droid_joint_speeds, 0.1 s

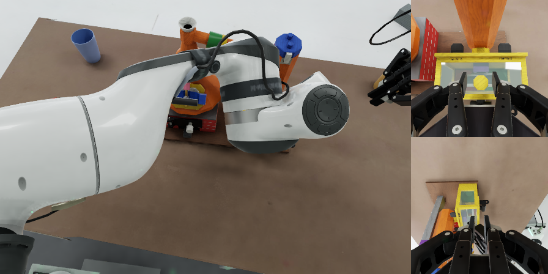R joints 44 -1 -44 -100 24 93 84, 537 -298 303, -8 41 -91, -100 -8 6, 17. L joints -42 23 -15 -91 41 126 -76, 544 -106 175, 53 5 -85, 7 -100 -1, 42. Camera 140 4 763, 45 8 -89, 19 -98 1

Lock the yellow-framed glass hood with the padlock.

[0.00, 0.00, 0.00, 0.00, 0.00, 0.00, 0.00, 0.80, 0.00, -0.01, -0.01, -0.01, 0.01, 0.01, 0.01, 0.47]
